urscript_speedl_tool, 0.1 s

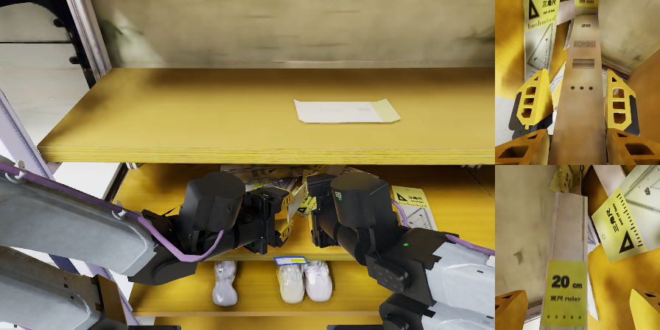R 129 436 396, -22 44 87, 12 90 -42, 67. L 68 406 345, 76 31 57, 0 -88 48, 35. Camera 526, -1 65 76, 100 1 0

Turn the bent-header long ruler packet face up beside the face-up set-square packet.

speedl(in_tool([-0.007, 0.000, -0.002, 0.00, 0.00, 0.00]), a=5) # right
rq_move(70) # right
speedl(in_tool([0.018, 0.002, 0.000, 0.00, 0.07, -0.05]), a=5) # left
rq_move(189) # left
